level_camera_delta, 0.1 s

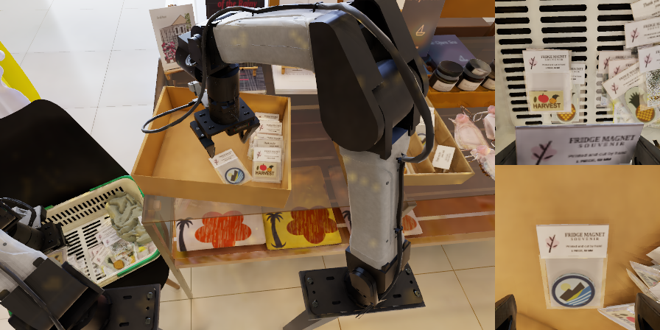R -24 499 393, 2 100 -4, 86 0 52, 76. L -484 799 258, 1 99 12, 87 -7 49, 65. Camera 572, 4 82 56, 100 -4 0

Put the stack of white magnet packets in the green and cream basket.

R500500500500500500501 L487539494501501499496
